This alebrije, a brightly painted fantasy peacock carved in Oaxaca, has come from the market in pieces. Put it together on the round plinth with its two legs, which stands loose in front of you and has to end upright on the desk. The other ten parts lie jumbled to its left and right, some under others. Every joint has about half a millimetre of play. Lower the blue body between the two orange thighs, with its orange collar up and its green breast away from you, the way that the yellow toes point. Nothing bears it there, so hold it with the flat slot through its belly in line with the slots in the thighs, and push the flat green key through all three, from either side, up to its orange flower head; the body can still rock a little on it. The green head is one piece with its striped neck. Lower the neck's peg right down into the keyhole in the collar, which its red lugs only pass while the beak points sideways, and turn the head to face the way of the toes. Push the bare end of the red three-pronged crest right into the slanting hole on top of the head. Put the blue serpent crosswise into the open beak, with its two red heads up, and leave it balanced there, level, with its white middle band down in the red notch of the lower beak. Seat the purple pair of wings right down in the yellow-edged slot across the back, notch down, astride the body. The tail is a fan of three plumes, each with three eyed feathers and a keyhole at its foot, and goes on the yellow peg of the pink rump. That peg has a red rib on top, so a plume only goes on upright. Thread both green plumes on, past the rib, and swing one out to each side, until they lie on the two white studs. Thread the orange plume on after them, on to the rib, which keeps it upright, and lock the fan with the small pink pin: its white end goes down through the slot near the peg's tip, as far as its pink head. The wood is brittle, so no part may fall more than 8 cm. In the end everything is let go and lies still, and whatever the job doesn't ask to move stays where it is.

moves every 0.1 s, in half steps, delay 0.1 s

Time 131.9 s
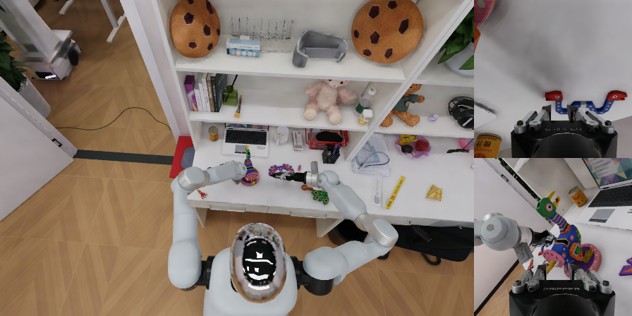C560 R546817408412538528548566558035e641759306 L459857434452577543434500425027e444739360

L496506506e488526495
L496512504
L492512504
L494508506
L498504502
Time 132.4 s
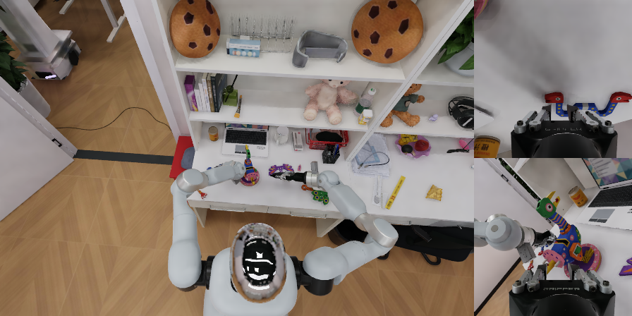C560 R546817408412538528548566558035e641759306 L457859435452576543434500425027e442743359

Le494512496
L502504498500500500473e494512496
L500504496500500500473
L498502496500500502483
L500502498500500502490
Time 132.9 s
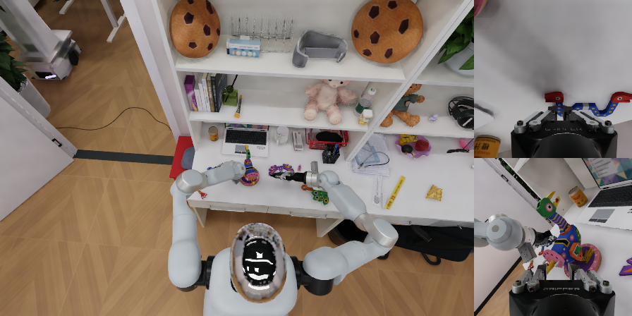C560 R546817408412538528548566558035e641759306 L457859436452576543434500425010e442744358

L500502498500500500490
L500502498500500500490
hold
hold
hold
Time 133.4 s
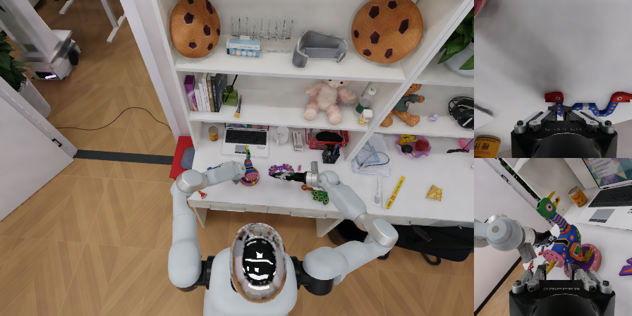C560 R546817408412538528548566558035e641759306 L457859436451576543434500425011e441743358

hold
L500484498
L500464498
L502430506500500494490
L502406510499502488490
L504388510499502480490e419436484
L510384506499504474490e411440474
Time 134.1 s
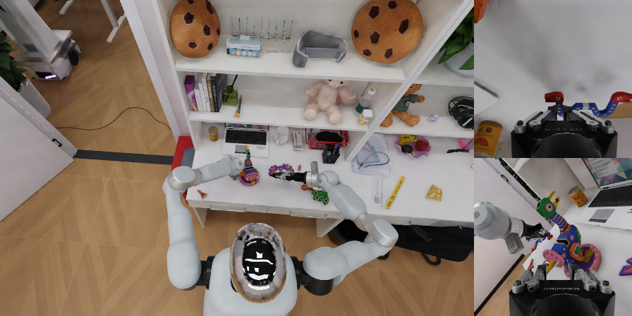C560 R546817408412538528548566558035e641759306 L456846435455579541434502425011e433734358

L512380507499504472490
L512380505499504472490
L510378506499502470490
L506378506499502470490
L506376508501502470490
